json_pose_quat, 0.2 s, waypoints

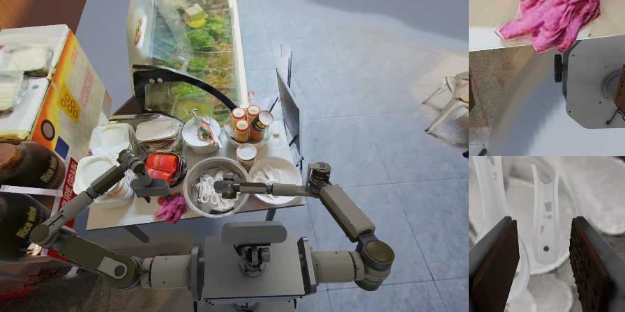R 453 72 72, 21 2 -98, 4 -100 -1, 28. L 359 404 228, -3 0 -100, -1 -100 0, 84. Camera -128 43 1385, 52 0 -85, -3 -100 -2
{"right": {"position": [0.453, 0.072, 0.072], "rotation": [0.006, -0.994, -0.017, -0.106], "gripper": 0.028}, "left": {"position": [0.359, 0.404, 0.228], "rotation": [0.001, 1.000, -0.007, -0.013], "gripper": 0.084}}

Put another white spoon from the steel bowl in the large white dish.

{"right": {"position": [0.453, 0.072, 0.068], "rotation": [0.006, -0.995, -0.014, -0.102], "gripper": 0.000}, "left": {"gripper": 0.083}}
